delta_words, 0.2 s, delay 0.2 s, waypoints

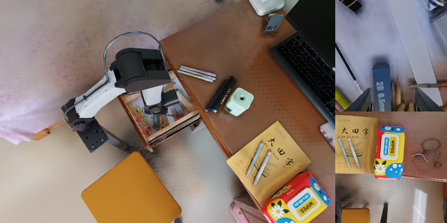R 320 455 -190, 41 86 31, 62 -1 -78, 98. L -42 978 285, 5 98 20, 100 -5 -2, 41. Camera 786, 0 96 26, 100 0 0

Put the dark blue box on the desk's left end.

R right 0 tipaway 0 open 1 L left 12 down 5 tipleft 2 open 1
